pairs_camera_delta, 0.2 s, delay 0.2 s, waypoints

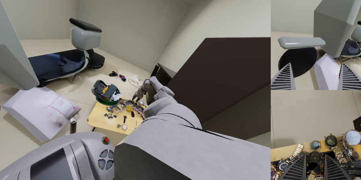R -11 137 983, -39 62 68, 89 45 11, 42. L -561 162 114, -75 -35 56, 66 -45 60, 119. Base. Head -52 45. Camera 653, 43 -75 -51

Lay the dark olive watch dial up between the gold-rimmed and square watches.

R: position x=-1 y=+15 z=+7 rotation rx=-0.3 ry=+0.6 rz=-0.4 grip=-1 | L: position x=+0 y=+0 z=+0 grip=+1 | base forward=+0 left=+0 turn_left=-0.1
